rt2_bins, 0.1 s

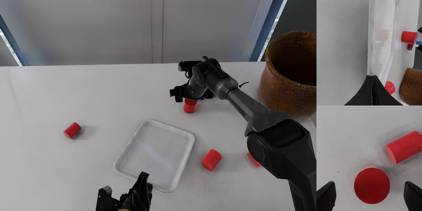R 534 -100 75, 37 4 -93, 10 -100 0, 77. L 219 53 78, 76 -32 -57, 52 -23 82, 4. Camera -13 28 730, 62 -1 -79, -2 -100 0

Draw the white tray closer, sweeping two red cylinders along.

0 129 128 121 128 128 128 58 127 129 121 132 135 129 255
